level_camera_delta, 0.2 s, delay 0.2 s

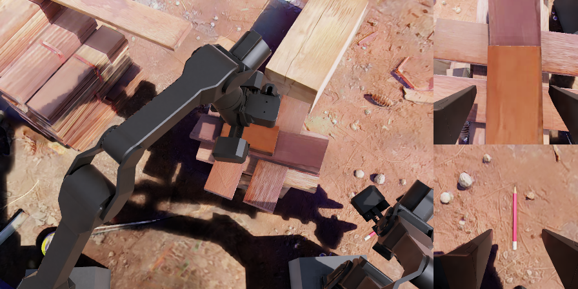R 390 897 136, 33 92 22, 56 -1 -83, 56. L 76 758 305, 39 92 -11, -26 -1 -97, 86. Camera 975, 1 94 34, 100 -1 0

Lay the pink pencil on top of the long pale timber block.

R502507501500500501466 L500496500500500501500
